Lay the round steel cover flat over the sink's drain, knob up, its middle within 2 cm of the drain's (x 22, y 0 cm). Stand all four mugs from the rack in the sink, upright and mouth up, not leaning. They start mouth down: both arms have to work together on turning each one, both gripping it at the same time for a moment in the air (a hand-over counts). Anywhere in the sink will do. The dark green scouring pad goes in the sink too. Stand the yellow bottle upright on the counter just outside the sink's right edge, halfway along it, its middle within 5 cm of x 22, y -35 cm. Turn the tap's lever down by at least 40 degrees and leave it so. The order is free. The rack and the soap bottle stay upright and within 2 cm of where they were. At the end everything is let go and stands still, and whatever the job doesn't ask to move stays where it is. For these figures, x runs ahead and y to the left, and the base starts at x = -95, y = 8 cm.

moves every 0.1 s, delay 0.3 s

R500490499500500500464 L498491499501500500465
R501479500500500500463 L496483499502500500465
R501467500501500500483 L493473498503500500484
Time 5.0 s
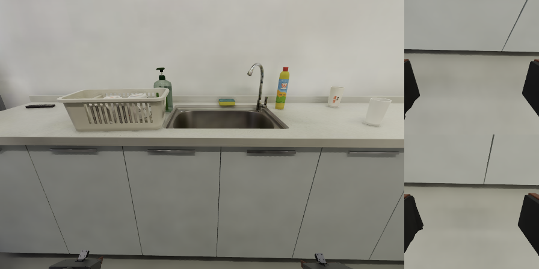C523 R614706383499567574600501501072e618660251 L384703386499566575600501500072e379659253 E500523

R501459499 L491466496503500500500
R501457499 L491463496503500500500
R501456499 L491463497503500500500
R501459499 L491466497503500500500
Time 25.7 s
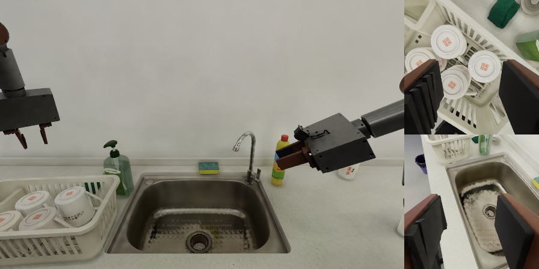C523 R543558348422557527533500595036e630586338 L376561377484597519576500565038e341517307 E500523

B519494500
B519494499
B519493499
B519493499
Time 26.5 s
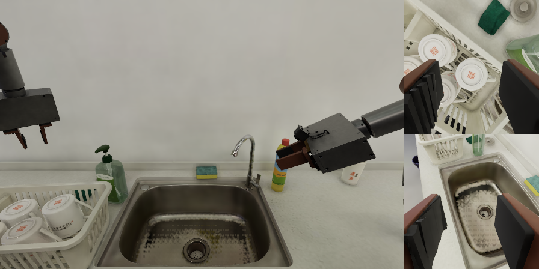C523 R546560348423557527533500594036e633588337 L380563378485597519576500565038e344519309 E500523

B519494499
B519493500
B519493500
B519493499
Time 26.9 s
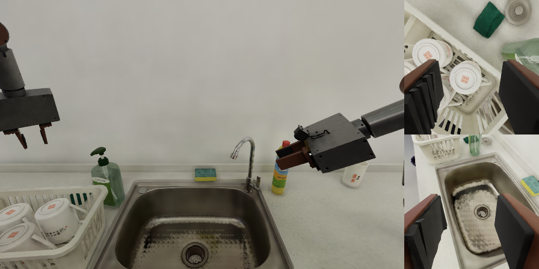C523 R544559347423557527533500594036e631587336 L377562376484597519576500565038e342517307 E500523

B519494499
B519494499
B519494500
B519494500
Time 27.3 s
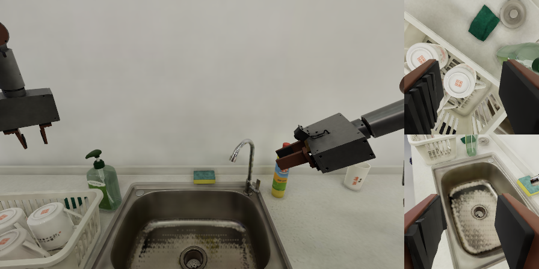C523 R544559348423557527533500594036e631587336 L377562378485597519576500565038e342517308 E500523

B519494500
B519494500
B519493499
B519493499
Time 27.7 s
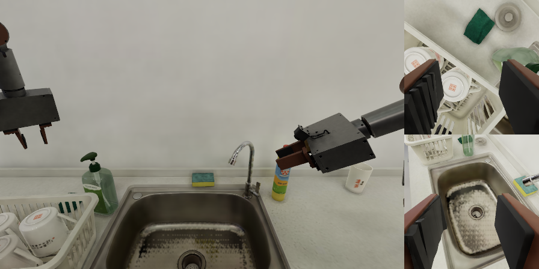C523 R546558349422557527533500595036e633586338 L379561377484597519576500565038e344517308 E500523

B519493500
B519494499
B519494499
B515495500
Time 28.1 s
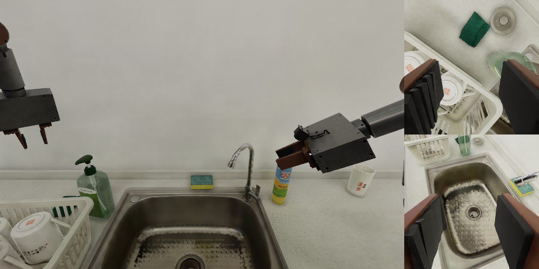C523 R542556349423557528534500594036e629584337 L376559379485597519576500564038e341515310 E500523

B510496500
B505498500
hold
hold
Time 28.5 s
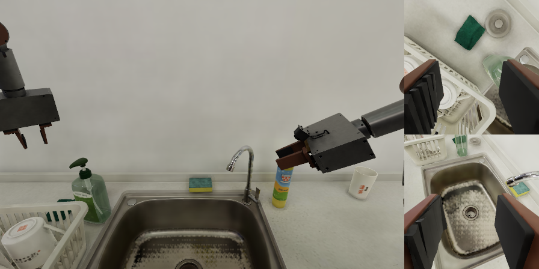C523 R544562354422557527533500595036e631590343 L377565382484597519576500565038e343521312 E500523

hold
E575597
E575597
E532554
E503512
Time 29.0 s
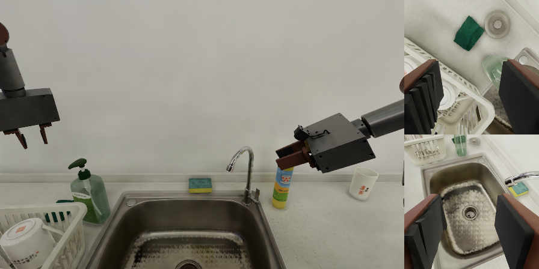C523 R544562353422557527533500595036e631590342 L377565382484597519576500565038e343521312 E502525

hold
hold
L504508505499499500500e505501503
L513531520496494499500e517507512
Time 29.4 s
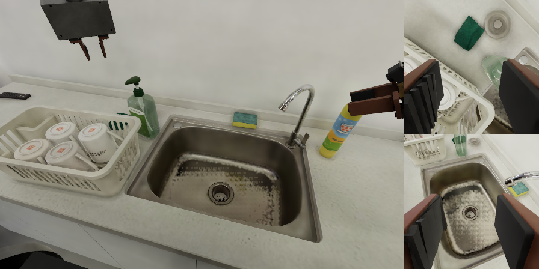C543 R571554330431557545555500584036e653582298 L417558398489597522589500545038e367514340 E515542

L520563536494488498500e531516523
L522590547494484498500e540527529
L516605551495481500500e547537532
L507610549498480502500e548544529
L500603542501483503500e542546523
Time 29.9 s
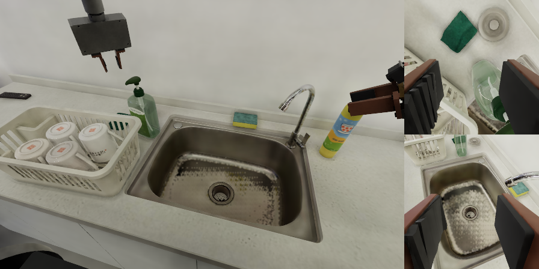C543 R572554330431557545555500584036e653582298 L423576410491598516583499555038e375519346 E515542

L495582531503487503500e532540516
L495550517502493503500e519526509
L497519506e508511503
L500503501
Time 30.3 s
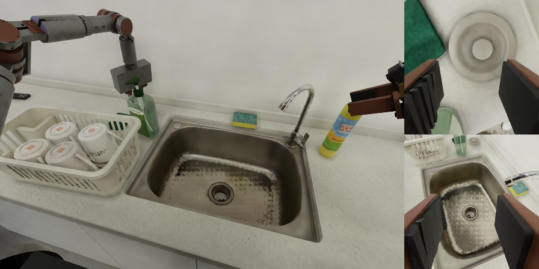C543 R572554330431557545555500584036e653582298 L426619430486598512566500575038e393535357 E515542

hold
hold
hold
L500504502e501502501
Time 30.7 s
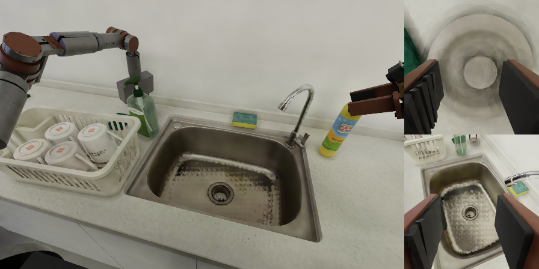C543 R572554330431557545555500584036e653582298 L425628433483598512563501578038e397541359 E515542

L501513504e504508502
L502514503e504510502
L501508500e501505501
hold
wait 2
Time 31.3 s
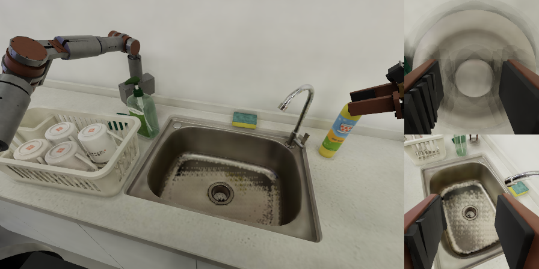C543 R572554330431557545555500584036e653582298 L425632434484598512563501578038e398544360 E515542

hold
L500500500500500500462
L500500501500500500462
L500498501501499500482
L500498499
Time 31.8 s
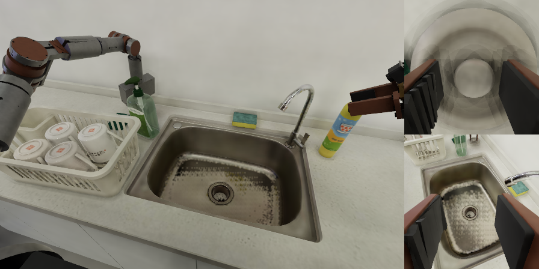C543 R572554330431557545555500584036e653582298 L425632434484598512563500578029e398544360 E515542

hold
hold
L499489500501500502500
L499478501503500503500
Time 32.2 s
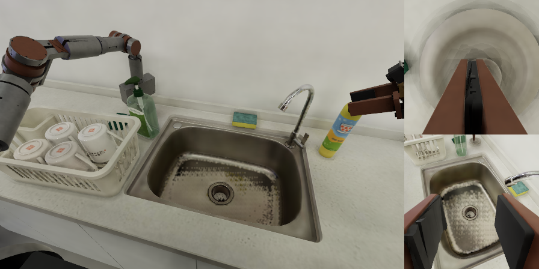C543 R572554330431557545555500584036e653582298 L426632434484598513562500578000e398543360 E515542

L500462502505500505500
L501450501507500508500
L501445501508501509500
L501445501507501509500
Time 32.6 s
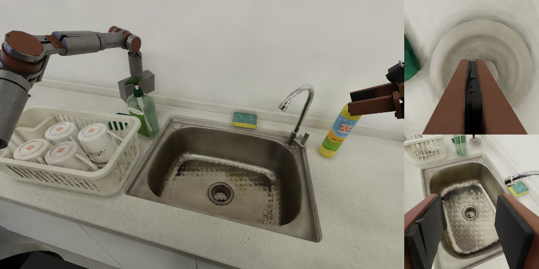C543 R572554330431557545555500584036e653582298 L425626434480597515562501578000e399539359 E515542

L501445501508500508500
L501445501508500508500
L501445501507500509500
L501446502508500508500
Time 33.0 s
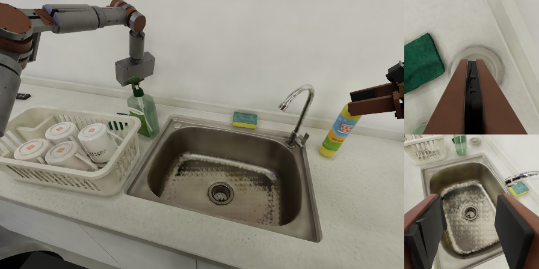C543 R572554330431557545555500584036e653582298 L425604434468591525563501578000e403526355 E515542

L501459501506500506500
L501471500504500504500
L500486501502501502500
L500496500
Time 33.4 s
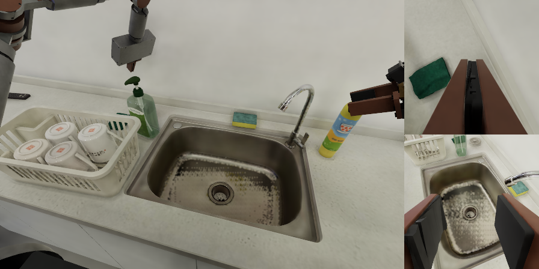C543 R572554330431557545555500584036e653582298 L425581435457583534562500578000e409517350 E515542

hold
hold
hold
L500500500500500500537
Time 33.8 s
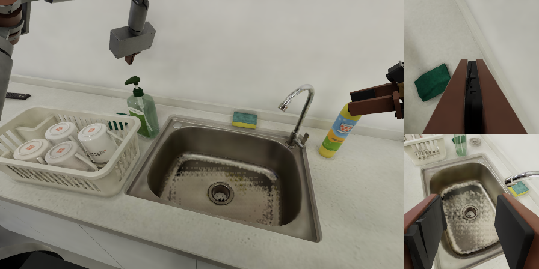C543 R572554330431557545555500584036e653582298 L425577435455581536563500578000e410514348 E515542

L500500500500500500537
L500500500500500500521
hold
hold
hold
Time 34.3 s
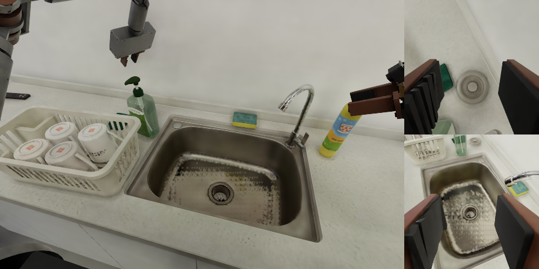C543 R572554330431557545555500584036e653582298 L425577435455581536563500578038e410514348 E515542

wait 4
L502506501498502500500e500504503
L505524502493507498500e495515509
L509546503487513494500e487527516
L509564502483516492500e481539521
L507571500482518490500e476547521
L502573499483519488500e471550518
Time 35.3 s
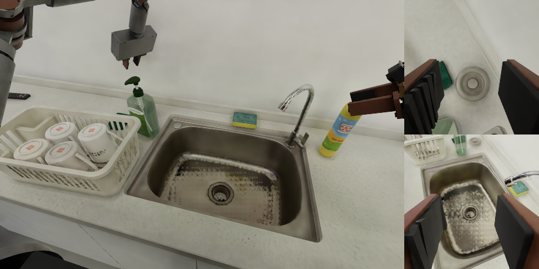C543 R572554330431557545555500584036e653582298 L427583436460585534569503572038e408518350 E515542

L496567498486517488500e469548514
L491557497489513489500e472543509
L490543497492510491500e477533505
L493526498496506495500e485520502
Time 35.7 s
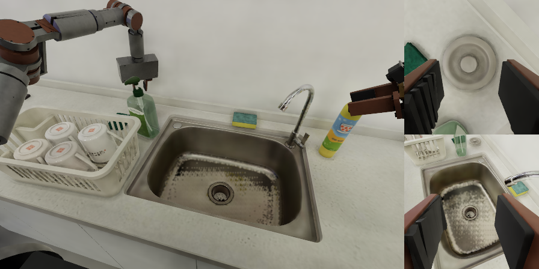C543 R572554330431557545555500584036e653582298 L429611436482596521587506548038e398537358 E515542

L497510499e494507501
hold
hold
hold
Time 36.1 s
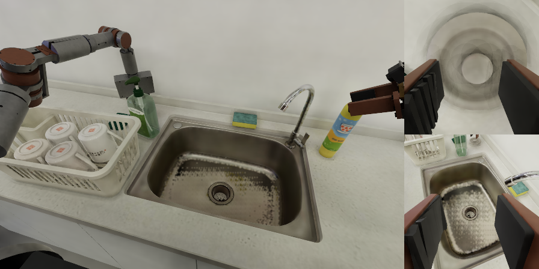C543 R571554330431557545555500584036e653582298 L426628435494599512593501537038e390549360 E515542

hold
L501500500
L502501501
L502502501
L503502501
L503501501
L502501501
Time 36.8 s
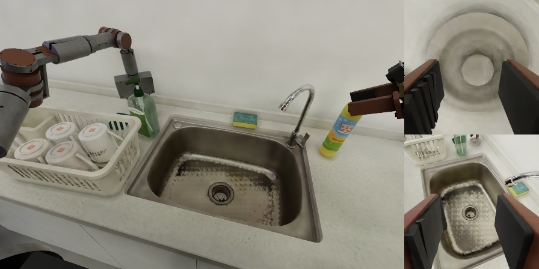C543 R572554330431557545555500584036e653582298 L427628435495599513593500536038e390550360 E515542

L501502500
L501503500
L500503500
L500503500
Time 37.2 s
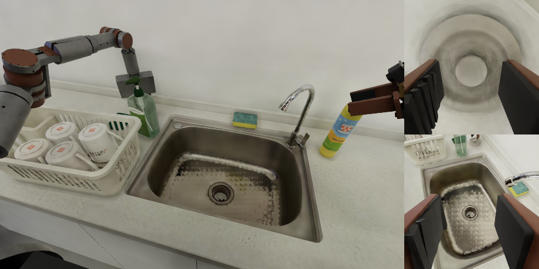C543 R572554330431557545555500584036e653582298 L428628436495599513593500536038e391550360 E515542

L500503500
L500502500
L500502500
L500503500
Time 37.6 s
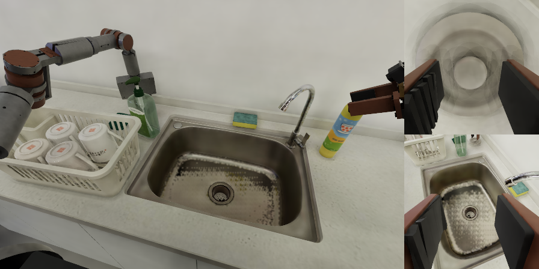C543 R572554330431557545555500584036e653582298 L428629436495599513593500536038e391551360 E515542

L500503500
L500503500
L500502500
L500502500
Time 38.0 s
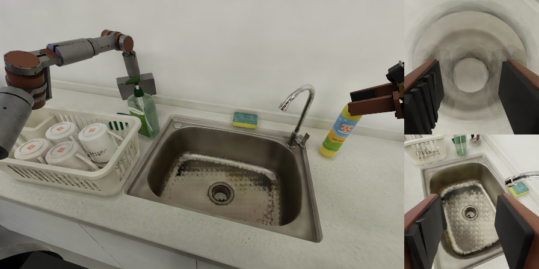C543 R572554330431557545555500584036e653582298 L428630436495599513593500536038e391551360 E515542

L500502500
L500502499
L500502499
hold
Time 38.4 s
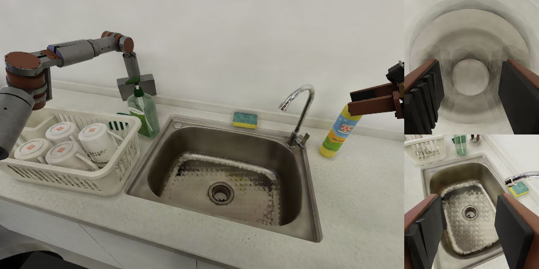C543 R572554330431557545555500584036e653582298 L428631436495599513593500536038e391552360 E515542

L500501500
hold
L500501500
L500502500
